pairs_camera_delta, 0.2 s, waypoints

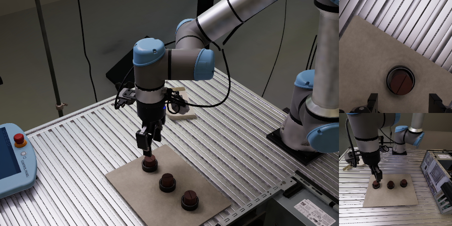R -48 92 1171, 0 79 62, 39 -57 72, 59. Camera 891, 0 -79 -62

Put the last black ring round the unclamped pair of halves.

position x=+16 y=-39 z=-39 rotation rx=-0.1 ry=+0.1 rz=-0.1 grip=+1
